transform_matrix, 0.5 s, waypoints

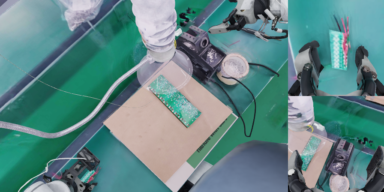R 357 -461 341, 76 28 -59, 36 -93 2, 120. L 356 118 14, 1 -35 -94, -100 -3 0, 61. Camera 212 -17 945, 20 -22 -95, -74 -67 0
right matrix: 0.546 0.358 0.758 0.357 0.226 -0.934 0.278 -0.461 0.807 0.019 -0.590 0.341; gripper: 0.120
left matrix: 0.028 -1.000 0.011 0.356 -0.936 -0.030 -0.351 0.118 0.351 -0.001 -0.936 0.014; gripper: 0.061

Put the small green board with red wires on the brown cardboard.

left matrix: 0.032 -0.999 0.014 0.357 -0.934 -0.035 -0.356 0.117 0.356 -0.001 -0.934 0.011; gripper: 0.060
